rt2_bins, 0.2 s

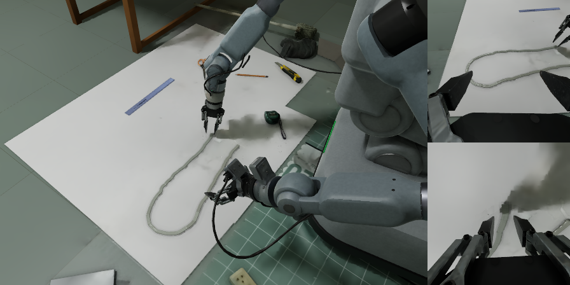R 488 1 34, 0 20 -98, -97 -22 -4, 34. L 299 342 228, 77 -20 -60, -25 -97 0, 101. Camera 56 864 1064, 29 -59 -75, -90 -44 0

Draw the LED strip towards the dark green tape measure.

0 127 129 122 127 126 133 172 128 128 128 128 128 128 0
